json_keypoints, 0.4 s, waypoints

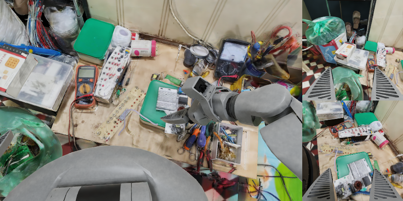R 476 -210 183, 35 40 -85, 82 -57 7, 119. L 361 274 318, 81 1 -59, 2 -100 1, 119. Camera 249 -76 835, 34 -9 -94, -6 -100 7
{"right": {"points": [434.0, -258.3, 284.4, 419.2, -170.4, 178.3, 532.6, -249.8, 187.4]}, "left": {"points": [264.3, 272.6, 389.2, 362.5, 204.7, 318.7, 359.4, 343.7, 317.6]}}

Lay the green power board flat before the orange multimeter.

{"right": {"points": [523.8, -238.0, 226.9, 464.6, -177.8, 117.0, 600.7, -205.0, 116.4]}}
